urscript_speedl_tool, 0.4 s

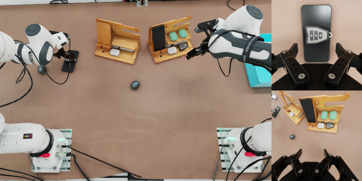R 280 828 467, -32 95 8, 87 26 42, 88. L -464 981 548, 1 99 14, 98 1 -18, 83. Camera 1045, -3 95 32, 100 3 0

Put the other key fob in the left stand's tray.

speedl(in_tool([0.000, 0.000, 0.000, 0.00, 0.00, 0.00]), a=5) # right
rq_move(0) # right
speedl(in_tool([0.001, 0.000, -0.001, 0.00, 0.00, 0.00]), a=5) # left
rq_move(14) # left
